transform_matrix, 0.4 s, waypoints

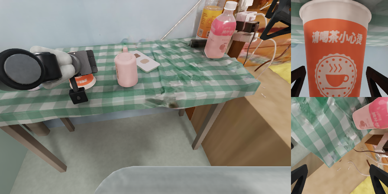R 475 -270 200, 41 14 -90, 84 -45 31, 89. L 470 293 77, 81 27 -53, -32 95 0, 87. Base. Camera 64 60 345, 69 1 -72, 0 -100 0
right matrix: 0.362 0.839 0.407 0.475 0.882 -0.450 0.144 -0.270 0.303 0.306 -0.902 0.200; gripper: 0.089
left matrix: -0.499 -0.317 0.806 0.470 -0.169 0.949 0.268 0.293 -0.850 -0.002 -0.527 0.077; gripper: 0.087
base: 0.000 0.000 0.000

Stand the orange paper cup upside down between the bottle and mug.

right matrix: 0.362 0.839 0.406 0.475 0.881 -0.450 0.144 -0.270 0.304 0.306 -0.902 0.200
left matrix: -0.496 -0.318 0.808 0.465 -0.159 0.948 0.275 0.292 -0.853 0.008 -0.521 0.085; gripper: 0.090
